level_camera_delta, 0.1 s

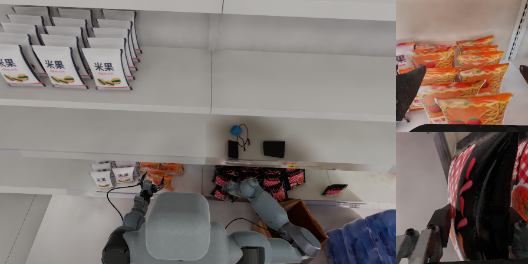R 208 1423 454, -31 93 18, 27 -10 96, 47. L -216 1217 504, 21 27 94, 98 -1 -22, 101. Camera 1602, 2 84 55, 100 -2 0

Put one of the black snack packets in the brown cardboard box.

R500494502500500500489
